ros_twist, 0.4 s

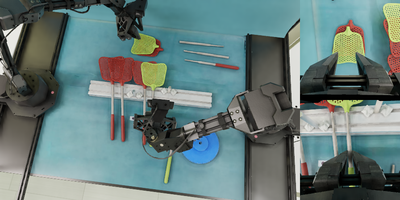R -34 -27 33, 64 13 -76, 5 -99 -13, 8. L 287 62 85, -7 -55 -83, -99 10 1, 35. Camera -239 -27 897, 29 2 -96, 11 -99 1

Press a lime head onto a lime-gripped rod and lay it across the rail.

right_twist: {linear: {x: -0.006, y: 0.005, z: 0.002}, angular: {x: 0.01, y: 0.00, z: 0.02}}
right_gripper: {position: 0.025}
left_twist: {linear: {x: 0.000, y: 0.000, z: 0.000}, angular: {x: 0.00, y: 0.00, z: 0.00}}
left_gripper: {position: 0.036}
